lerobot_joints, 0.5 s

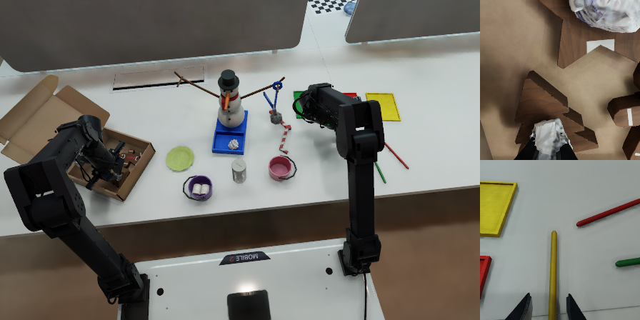R joints 4 133 102 -71 58 108, 413 -426 48, -9 -86 -50, -100 10 1, 26. L joints 12 105 75 -56 -1 -47, 339 376 34, 2 3 -100, 86 -51 0, 12. Camera -101 5 824, 49 -3 -87, -11 -99 -2
{"right_j1.pos": 4.0, "right_j2.pos": 133.5, "right_j3.pos": 101.6, "right_j4.pos": -71.5, "right_j5.pos": 58.5, "right_j6.pos": 107.8, "right_grip.pos": 30, "left_j1.pos": 11.9, "left_j2.pos": 105.3, "left_j3.pos": 75.3, "left_j4.pos": -55.9, "left_j5.pos": -1.2, "left_j6.pos": -47.3, "left_grip.pos": 14}

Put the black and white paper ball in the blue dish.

{"right_j1.pos": 4.0, "right_j2.pos": 133.5, "right_j3.pos": 101.6, "right_j4.pos": -71.5, "right_j5.pos": 58.5, "right_j6.pos": 107.8, "right_grip.pos": 29, "left_j1.pos": 11.9, "left_j2.pos": 104.9, "left_j3.pos": 76.2, "left_j4.pos": -57.2, "left_j5.pos": -1.1, "left_j6.pos": -47.3, "left_grip.pos": 6}
